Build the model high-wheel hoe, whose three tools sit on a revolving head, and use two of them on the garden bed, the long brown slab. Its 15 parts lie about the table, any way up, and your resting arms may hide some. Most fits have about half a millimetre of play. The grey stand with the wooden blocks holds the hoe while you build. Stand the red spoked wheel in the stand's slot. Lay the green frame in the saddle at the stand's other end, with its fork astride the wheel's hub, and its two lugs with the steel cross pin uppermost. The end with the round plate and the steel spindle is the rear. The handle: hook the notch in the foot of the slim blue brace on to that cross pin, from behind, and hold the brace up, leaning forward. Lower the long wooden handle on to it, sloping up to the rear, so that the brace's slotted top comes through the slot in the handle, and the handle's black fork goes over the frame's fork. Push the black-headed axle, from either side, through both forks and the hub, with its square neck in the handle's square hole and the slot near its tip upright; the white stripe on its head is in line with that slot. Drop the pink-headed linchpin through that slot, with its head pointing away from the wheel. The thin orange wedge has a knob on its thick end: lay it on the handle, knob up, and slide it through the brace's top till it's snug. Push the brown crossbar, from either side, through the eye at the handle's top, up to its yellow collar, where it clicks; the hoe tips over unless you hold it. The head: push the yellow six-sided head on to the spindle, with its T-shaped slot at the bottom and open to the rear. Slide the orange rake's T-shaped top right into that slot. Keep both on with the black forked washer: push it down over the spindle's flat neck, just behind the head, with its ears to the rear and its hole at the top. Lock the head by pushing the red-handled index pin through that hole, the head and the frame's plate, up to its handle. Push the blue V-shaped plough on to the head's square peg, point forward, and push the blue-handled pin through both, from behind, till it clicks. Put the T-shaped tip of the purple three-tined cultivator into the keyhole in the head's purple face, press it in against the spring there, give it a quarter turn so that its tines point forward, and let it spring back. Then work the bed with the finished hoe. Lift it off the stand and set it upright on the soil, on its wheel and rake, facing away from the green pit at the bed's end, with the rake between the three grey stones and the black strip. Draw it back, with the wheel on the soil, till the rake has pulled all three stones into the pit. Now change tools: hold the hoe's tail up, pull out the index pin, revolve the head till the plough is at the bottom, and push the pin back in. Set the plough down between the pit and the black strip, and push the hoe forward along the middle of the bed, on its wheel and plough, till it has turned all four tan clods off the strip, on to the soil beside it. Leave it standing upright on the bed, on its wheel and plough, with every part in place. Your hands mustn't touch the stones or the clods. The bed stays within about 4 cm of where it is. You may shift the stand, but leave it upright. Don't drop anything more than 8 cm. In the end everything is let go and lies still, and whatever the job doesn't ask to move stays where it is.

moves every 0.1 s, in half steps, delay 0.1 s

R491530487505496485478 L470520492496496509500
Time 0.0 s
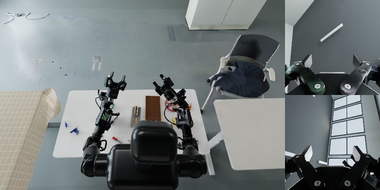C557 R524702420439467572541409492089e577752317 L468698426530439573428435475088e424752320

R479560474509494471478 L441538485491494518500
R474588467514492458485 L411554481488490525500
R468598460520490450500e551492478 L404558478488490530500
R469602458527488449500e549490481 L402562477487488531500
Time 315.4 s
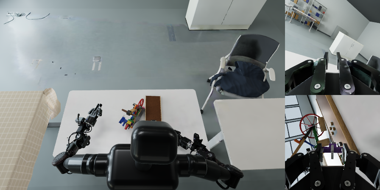C557 R550794357432536564487408538050e617729274 L422774408534498594583453469021e393740294

R478488500493498514490e501502512
R491496500497500505490e500502504
hold
hold
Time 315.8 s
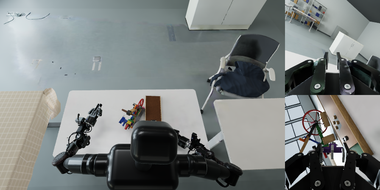C557 R547791357428532562495409542050e617729276 L422774408534498594583453469021e393740294

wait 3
R496500500496500503490e501500503
R486496502493502510490e500502509
R471490504489504517490e499506515
R457486506483504525490e497510521
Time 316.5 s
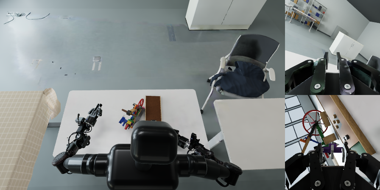C557 R545791358428531562500411545050e617730277 L422774408534498594583453469021e393740294

R448486506477504529490e496512527
R443484503474504532490e496510531
R442484501473504533490e494510535
R442486496472502531490e493508537
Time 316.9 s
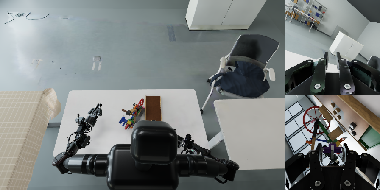C557 R535788359425526560522423560050e616732282 L422774408534498594583453469021e393740294

R445490494471502528490e494506535
R450492493473500525490e493506532
R459494493477498520490e493504528
R470494494481500515490e496502522
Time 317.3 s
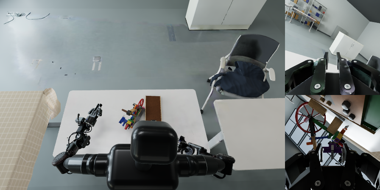C557 R525787358421523557537444574050e615733289 L422774408534498594583453469021e393740294

R482496496489500508490e498500514
R492498498e499500506
hold
hold
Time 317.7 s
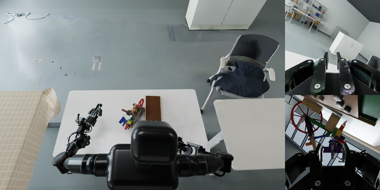C557 R522786358420522556540451577050e614734292 L422774408534498594583453469021e393740294

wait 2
R496498500499500502490e498500504
R486494506495500506490e495504515
R470488516491502514490e491508529
R456482521487502518490e484510543
R447480523481500520490e478506554
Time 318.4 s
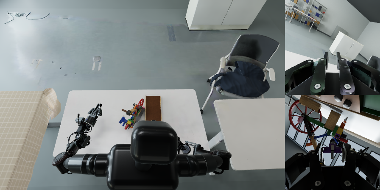C557 R517785360419520555544459580050e613734296 L422774408534498594583453469021e393740294

R441482525480500519490e474504563
R438486523478498518490e469498569
R439490520477496516490e466492575
R443496517478496509490e464484574
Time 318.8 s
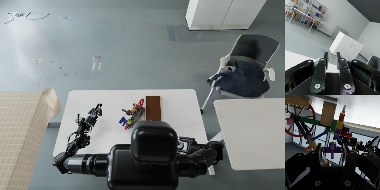C557 R506782365417518553549481585050e607735309 L422774408534498594583453469021e393740294

R448502515479496503490e462480570
R457506515480498499490e461476566
R466510515486498498490e464474556
R477512511488498497490e469476545
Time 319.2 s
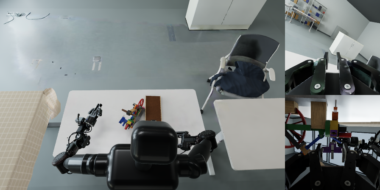C557 R496784368415524548549497587050e600731322 L422774408534498594583453469021e393740294

R486508511491500496490e477480533
R492504507e486486520
R496500503e494494508
R501500503
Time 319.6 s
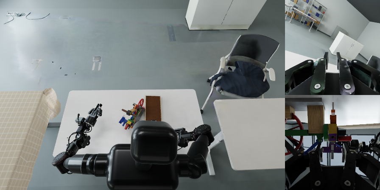C557 R493786369416528546548500588050e595727329 L422774408534498594583453469021e393740294

hold
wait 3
R493504505
R488508507
R487506505
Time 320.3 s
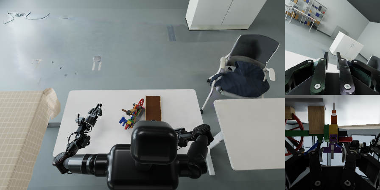C557 R492786370416528546548500588050e594728329 L422774408534498594583453469021e393740294

R492506503
R492508503
R491508505
R488508506
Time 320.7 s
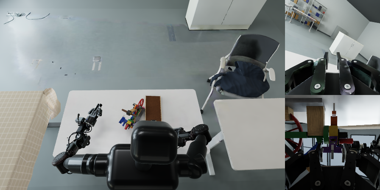C557 R490788371416528546548500588050e592729330 L422774408534498594583453469021e393740294

R492506503
R498504499
hold
hold
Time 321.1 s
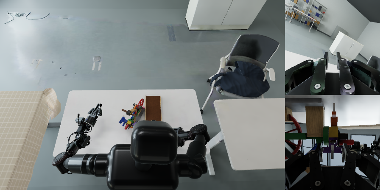C557 R489788371416528546548500588050e591730330 L422774408534498594583453469021e393740294

hold
R498500499498498499490
R497498501497498496490
R496498505
R496498505
R496500505
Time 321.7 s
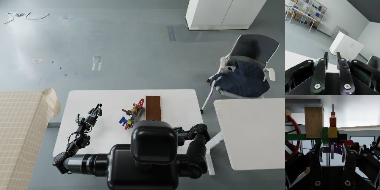C557 R488789371416530545547501588050e591729331 L422774408534498594583453469021e393740294

R496502505
R497500505
R499500506
R500502504
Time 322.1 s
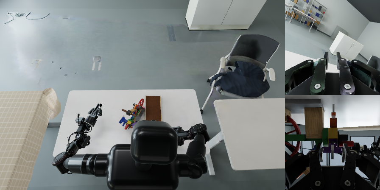C557 R488789372416530545547501588050e590730331 L422774408534498594583453469021e393740294

R502502501
R501502498496504503490
R498502495491508505490
R495500496497502501490
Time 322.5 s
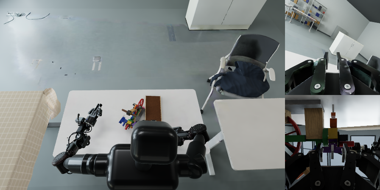C557 R488789372416530546549503587050e590730331 L422774408534498594583453469021e393740294

R495498497506494496490
R496496503512492494490
R496496503512492494490
R497496505503498499490
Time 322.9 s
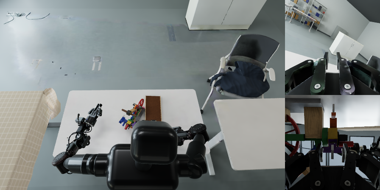C557 R487789372416530545546498589050e589730331 L422774408534498594583453469021e393740294

R499498506494504504490
R502500505490508506490
R503502504488508506490
R500500500497502501490
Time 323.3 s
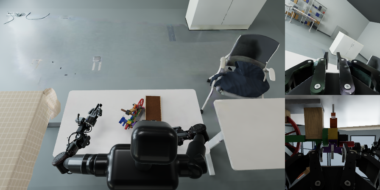C557 R487789372416530545548503587050e589730331 L422774408534498594583453469021e393740294

R498500499508496497490
R498500499508496497490
R498500504
hold
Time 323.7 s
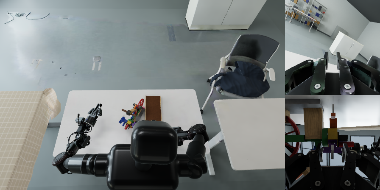C557 R487789372416530545547501588050e589730331 L422774408534498594583453469021e393740294

hold
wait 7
R495502502
R491506505
R491506505
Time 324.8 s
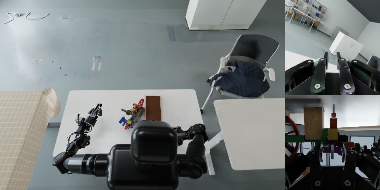C557 R486790373416529545547500588050e588731331 L422774408534498594583453469021e393740294

R496504503
hold
hold
hold
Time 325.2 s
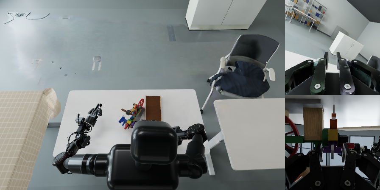C557 R485790373416529545547500588050e587731331 L422774408534498594583453469021e393740294

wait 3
R501500498482512509490
R499500497464524518490
R499500497461528521490
R499500497461528521490
R499500497461528521490
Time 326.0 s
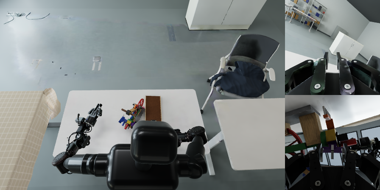C557 R485791373420530552559527576050e588735328 L422774408534498594583453469021e393740294

R499498497461528521490
R499498497461528521490
R499498497461528521490
R498498499461528521490
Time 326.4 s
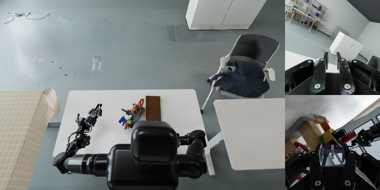C557 R485791372426535558566556550050e588740324 L422774408534498594583453469021e393740294

R498496499461528521490
R498496499461528521490
R500496500461528521490
R500496500463528522490
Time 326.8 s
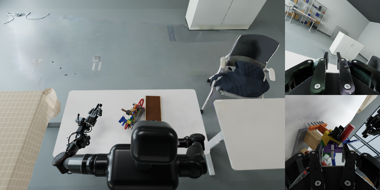C557 R485792372433542561562576516050e587744320 L422774408534498594583453469021e393740294

R500496500463528522490
R499496502461528521490
R499496502461528521490
R499498502479516512490
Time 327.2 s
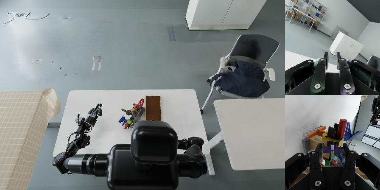C557 R485792371438550561549585481050e585748317 L422774408534498594583453469021e393740294

R502498501496504503490
hold
hold
R502500501500500500514
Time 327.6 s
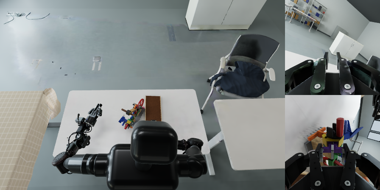C557 R485792371439551561545585474050e584749316 L422774408534498594583453469021e393740294

R502500501500500500509
R502498501500500500506
hold
hold
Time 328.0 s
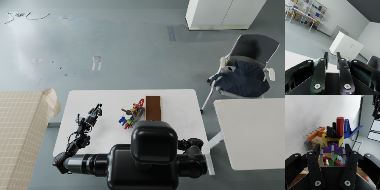C557 R485791371439551561545585473058e584749316 L422774408534498594583453469021e393739294

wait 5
R516486481 L523496493481504493511
R535470464 L545492489465508485511
R561480479501504498500 L565482480454514480507
R580494501502508496500 L573480478445516476500
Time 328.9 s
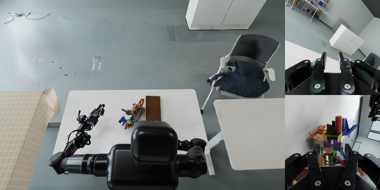C557 R490788367440551561545585474058e590747314 L429775406538513592577441477030e389734294

R596508526503512495500e562464483 L579474478443516475500
R603516541503514495500e558460481 L579472478442516477500
R610516544504514491500 L581472479444518477500
R614514540504512491500 L579470483445516476500
